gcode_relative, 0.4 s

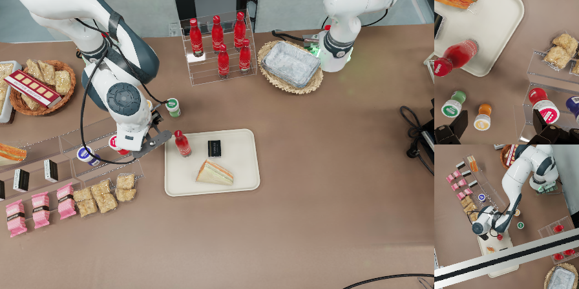R 463 271 241, -23 -19 -96, 57 -82 2, 89. Camera 859 542 1054, -38 -3 -92, 4 100 -5

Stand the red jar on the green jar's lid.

G91 G1 X2.8 Y-48.1 Z-1.9 A0.3 B-0.6 C-3.3 S88.6
